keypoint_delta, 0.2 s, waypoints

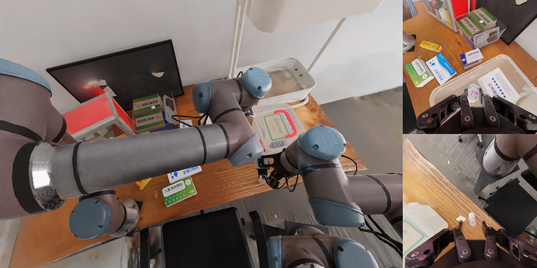R 238 619 130, 0 100 0, -58 0 -82, 52. L 35 587 323, -28 95 10, 34 0 94, 31. Camera 755, -5 89 45, 100 6 0

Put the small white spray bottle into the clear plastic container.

R500500500503499504497499497 L499565498490499471511499529
